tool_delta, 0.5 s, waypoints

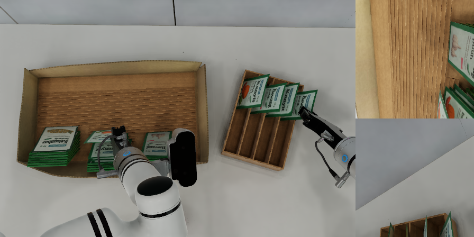R 250 781 176, -24 73 64, 83 50 -25, 17. L -155 778 123, -36 83 42, 4 46 -89, 1. Camera 863, -3 98 21, 100 3 0

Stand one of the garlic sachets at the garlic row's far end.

R500498504500500500483 L502502503500500501505
